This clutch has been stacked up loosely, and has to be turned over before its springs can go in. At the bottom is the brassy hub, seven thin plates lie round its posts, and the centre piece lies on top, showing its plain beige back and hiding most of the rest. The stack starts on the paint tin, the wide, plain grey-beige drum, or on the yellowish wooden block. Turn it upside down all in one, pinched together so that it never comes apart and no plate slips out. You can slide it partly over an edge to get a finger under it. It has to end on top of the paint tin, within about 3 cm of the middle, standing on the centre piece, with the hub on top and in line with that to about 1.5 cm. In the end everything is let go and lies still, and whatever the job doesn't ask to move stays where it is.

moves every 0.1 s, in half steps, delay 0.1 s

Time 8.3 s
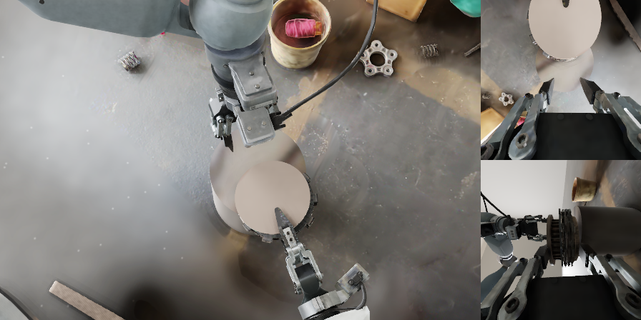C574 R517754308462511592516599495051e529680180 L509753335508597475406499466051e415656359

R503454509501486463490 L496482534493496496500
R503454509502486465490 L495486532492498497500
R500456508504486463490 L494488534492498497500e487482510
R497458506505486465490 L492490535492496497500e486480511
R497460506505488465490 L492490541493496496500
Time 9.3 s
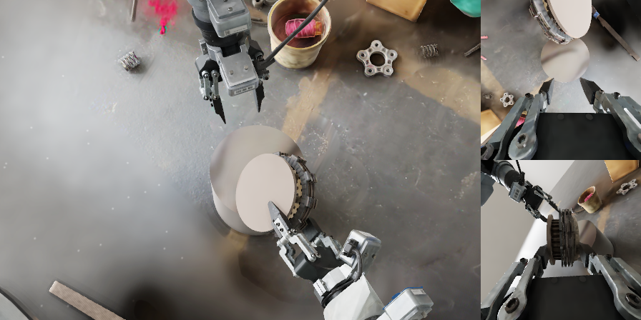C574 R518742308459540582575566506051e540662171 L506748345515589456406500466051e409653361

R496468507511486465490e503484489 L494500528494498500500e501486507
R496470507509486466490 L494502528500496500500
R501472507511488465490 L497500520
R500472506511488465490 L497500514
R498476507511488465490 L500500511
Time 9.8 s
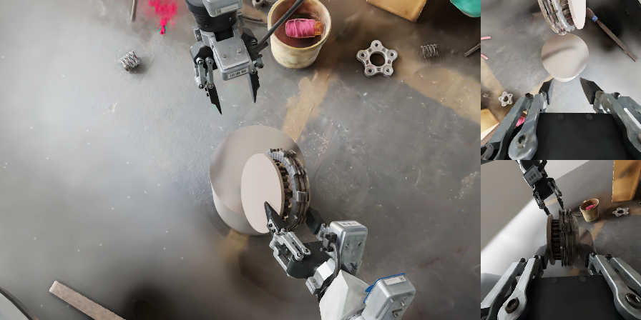C574 R518739308463547580590540518051e541658169 L505748347517587453406499465051e409652361

R496478507512486464490 L500500511e506484506
R496480507514486465490 L500500511e504482507
R497482506515488466490 L497500517
R498484504515488466490 L500498511
R497486503515488466490 L500498506
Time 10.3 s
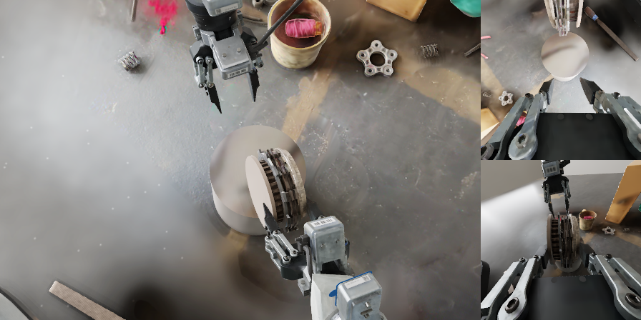C574 R518737308469550581595507532051e542655167 L505749348517587454406499465051e409651362

R496490504516488468490
R496492504516488468490
R496496501516488468490
R497496500516488468490 Le507486504
R499500501519488468490 Le507484504
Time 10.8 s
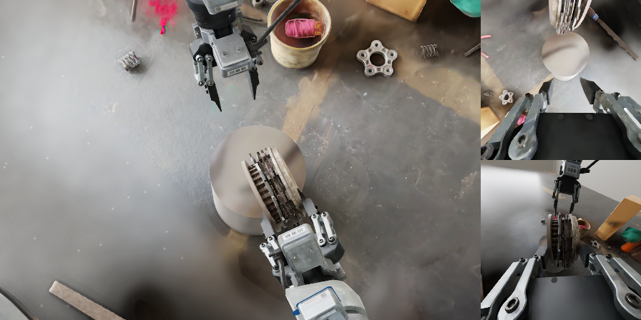C574 R518737308475548584587474541051e542654166 L505748348517587454407499464051e409650362

R499502501519488468490
R499506501519488471490
R500506503521488469490
R501510501521488469490e486522497
R501512501522488471490e484524498
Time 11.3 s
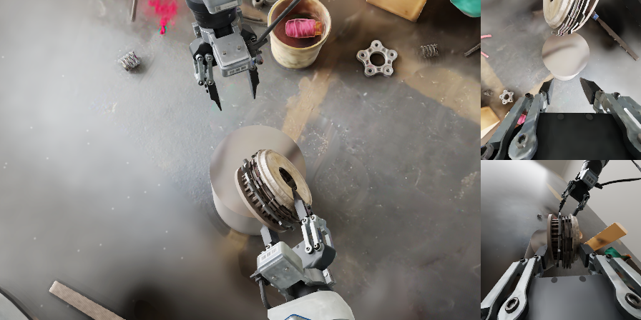C574 R517739308478541589569442544051e541656166 L505748348517587454407499465051e409649363

R504512502523490472490
R508512503523490472490
R504518499523488472490
R506518500523490472490 Le506488503
R506520500523490472490 Le507486504
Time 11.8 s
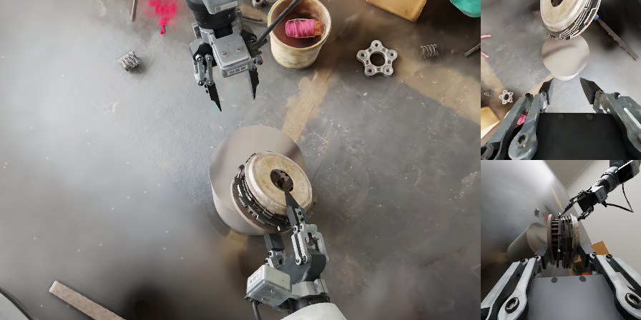C574 R517744308477527593542416535051e537663168 L505748348517587454407499464051e410648363

R506520500525490474490
R507520502526490475490
R508524500526490475490
R510524499525490477490
R513520502522492479490
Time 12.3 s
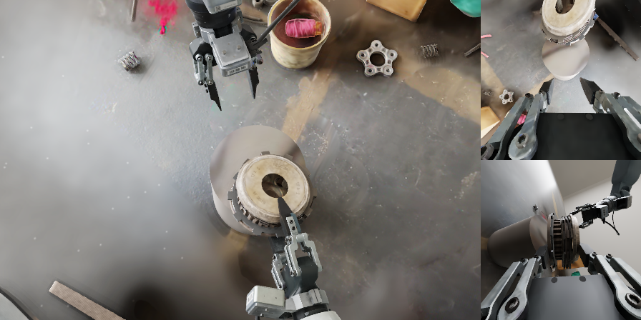C574 R516750308470512595517403518051e534672174 L505748348517587454407499464051e410647363

R514512503516494485490
R513508502516496488490
R511506503517496486490
R510510504516496488490
R511506503513496490490
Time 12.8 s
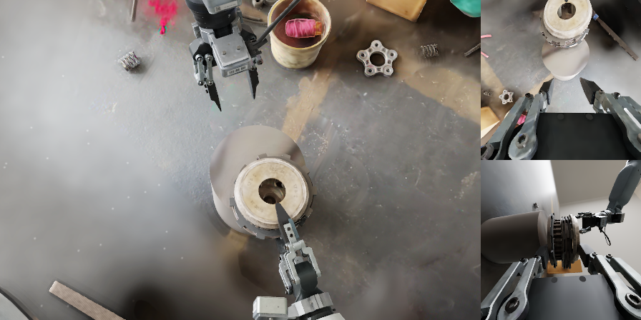C574 R517753308465503594504400505051e532678180 L505748348517587454407499464051e410646363

R511502503510498493490
R510500502510498493490 Le506490503
R506496503509500495490 Le506490503
R506494503
R504492502
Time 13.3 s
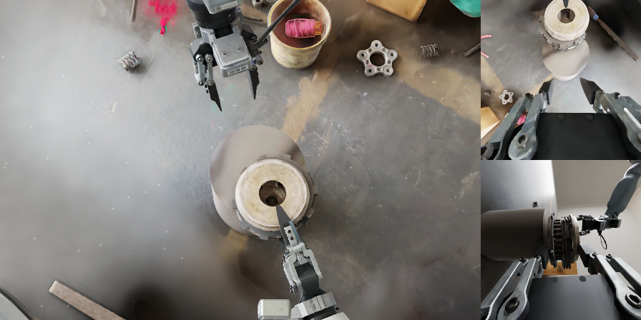C574 R518755309464500593499400500051e531681184 L505748348517587454407499464051e411645364

R504492502
R504492502
R501494501
R501494501
R501496501
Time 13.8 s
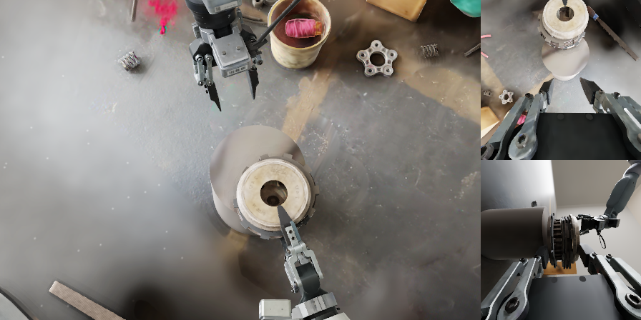C574 R518755309464499593499400499051e531681184 L505749348517587454407499464051e411645364

hold
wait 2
R500502500
R499506501
R499512501
R499516501
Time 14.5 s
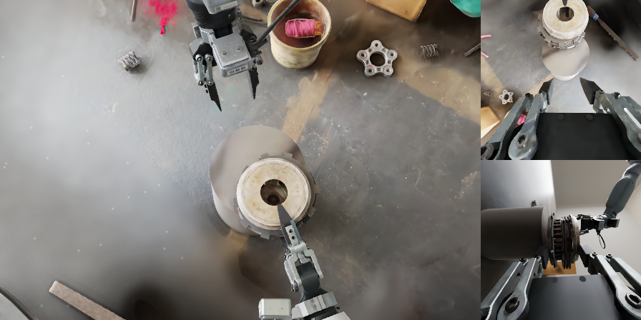C574 R518755309464499593499400498051e531682185 L505748348517587454407499464051e411645364

R500516500
R500514500
R500514500
R500512500
R500510500
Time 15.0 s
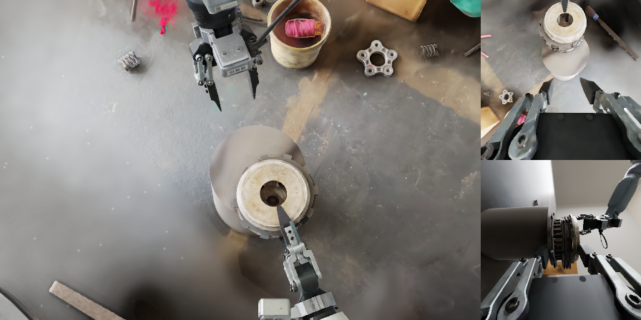C574 R518758309464499593499400498051e530683187 L505748348517587454407499464051e411645364

R500504500
hold
hold
hold
R497502500499498501519
R499502499499498501519
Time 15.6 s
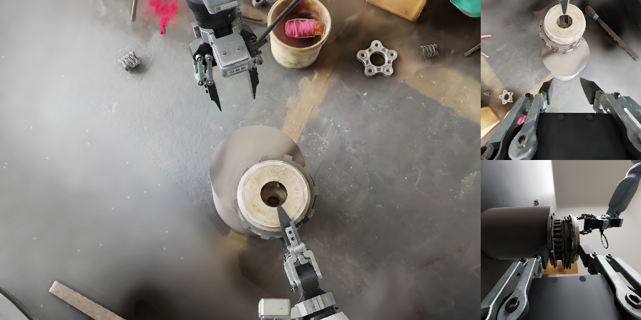C574 R518758309464499593500400498052e529684188 L505748348517587454407499464051e411645364

R499502499500500500516
R500512497496500498506
R499514496
R499514496
R499514496
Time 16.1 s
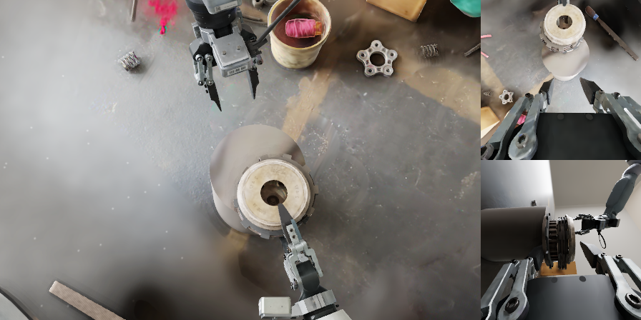C574 R518757310464497593500400497068e530683187 L505748348517587454407499464051e411645364

R499514496
R499514496
R503514486
R508514476
R514514454
R520512437
R515506447485500495500
R509498463475500491500
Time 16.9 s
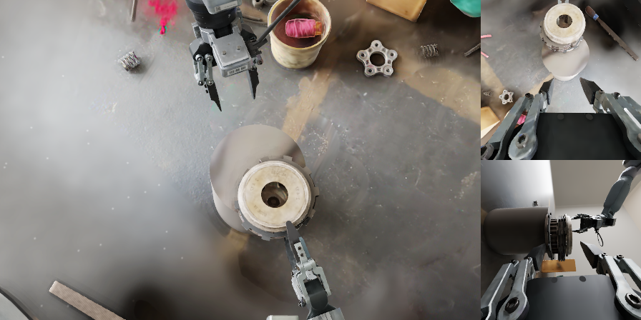C574 R522758301464503593498400502069e532679182 L505748348517587454407499464051e411645364

R495478489475498491500
R486474505473498492500
R481478518482498495500
R481484526492498497500
R482498528
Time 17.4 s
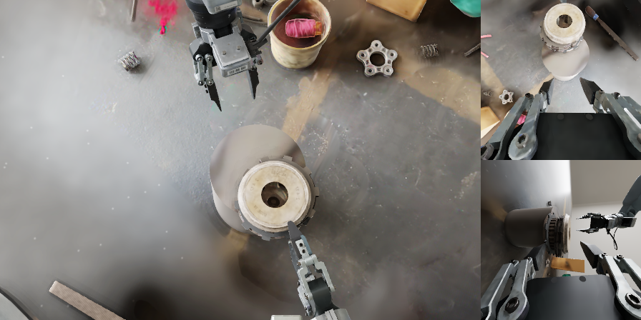C574 R522754302465521591492402520069e537668173 L505748348517587454407499464051e411645364

R487502527
R488504528
R489506527
R488506531
R488506531
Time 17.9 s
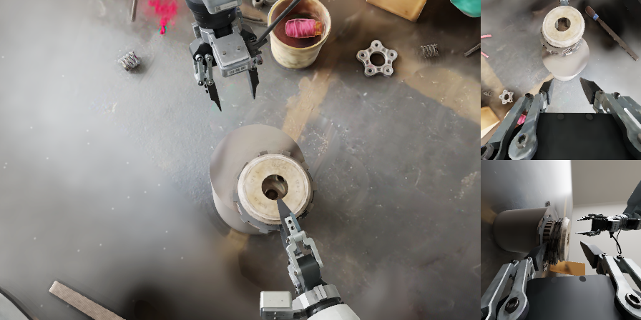C574 R518754309465522591491402520069e537670176 L505748348517587454407499464051e411645364

R489506529
R492506524
R494504517
R495506513
R495506513
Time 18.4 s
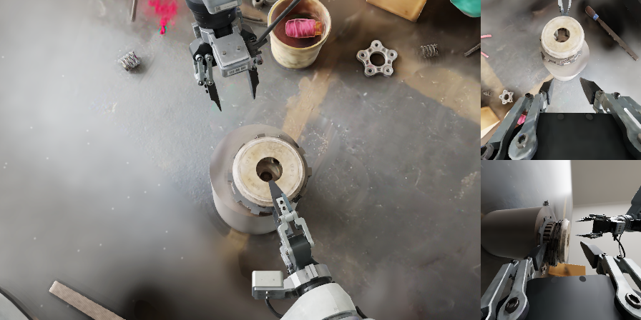C574 R516754316465522591491402520069e536673180 L505748348517587454407499464051e411645364

R494506514
R495504513
R496506510
R497506508
R498506504
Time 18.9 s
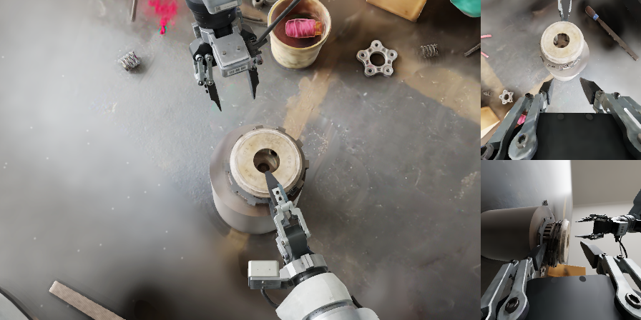C574 R514754319465522591491402520069e536674181 L505748348517587454407499464051e411645364

R500506500
R501506499
R501506499
R501506499
R501504499
R500504497
R500504497
R501504499
R501504499
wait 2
R504502490
R508502479
R517496457
R517486445
R507488461
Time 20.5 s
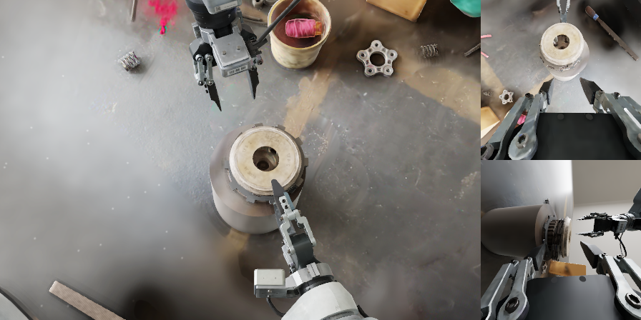C574 R518754313466523591491403522069e537671178 L505748348517587454407499464051e411645364

R505472459
R510454446
R515458452
R502464473
R493476490
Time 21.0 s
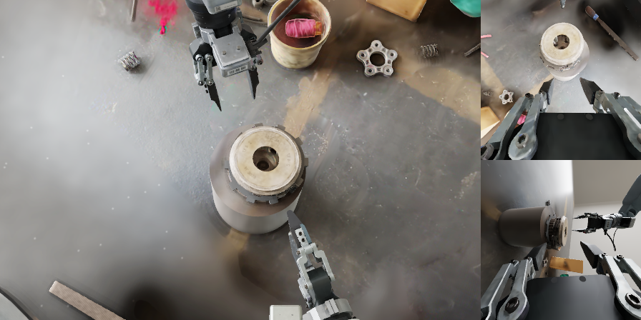C574 R522748303465524591491403522069e539663171 L505748348517587454407499464051e411645364

R496488496
R494492500
R494492500
R494492500
R496494501
R497496500
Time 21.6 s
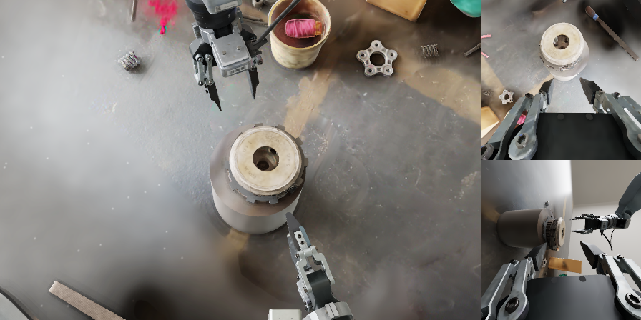C574 R521746302465523591491403521069e539662169 L505748348517587454407499464051e411645364

hold
hold
hold
hold
hold
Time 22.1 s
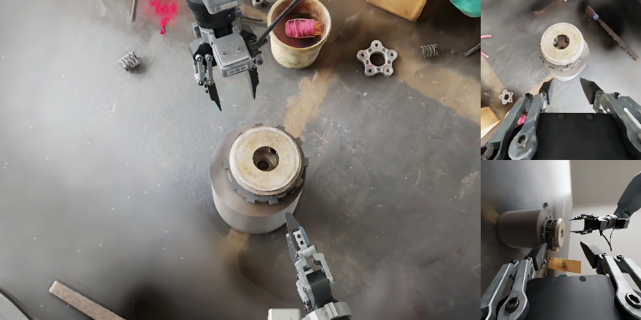C574 R521745302465523591491403521069e539662169 L505748348517587454407499464051e411645364

hold
hold
hold
hold
hold
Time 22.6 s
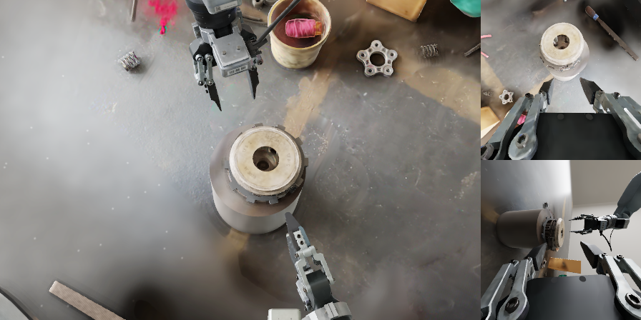C574 R521745302465523591491403521069e539662169 L505748348517587454407499464051e411645364

hold
hold
hold
hold
hold
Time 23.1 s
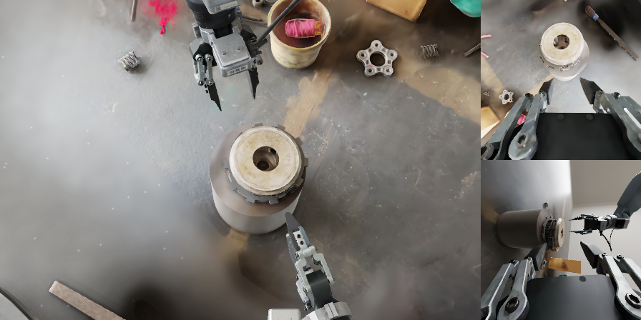C574 R521745302465523591491403521069e539662169 L505748348517587454407499464051e411645364

done
